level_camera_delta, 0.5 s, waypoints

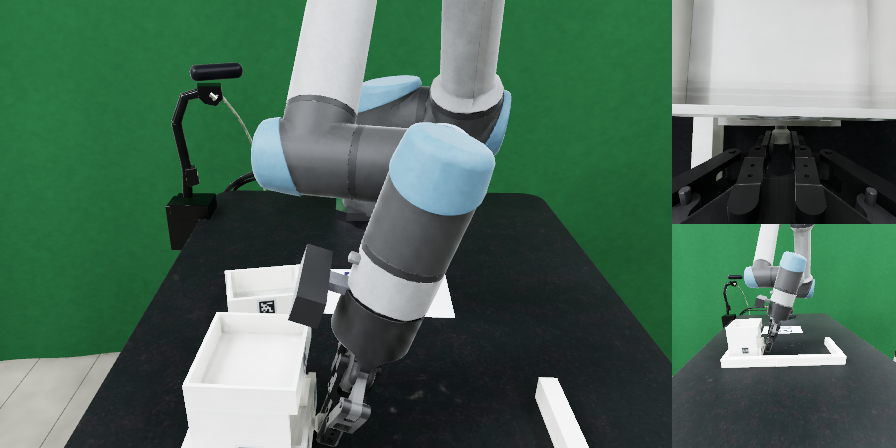R -3 409 422, -31 95 2, 5 -1 100, 18. Camera 444, 0 42 91, 100 0 0

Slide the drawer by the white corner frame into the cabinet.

R496500500500500500482
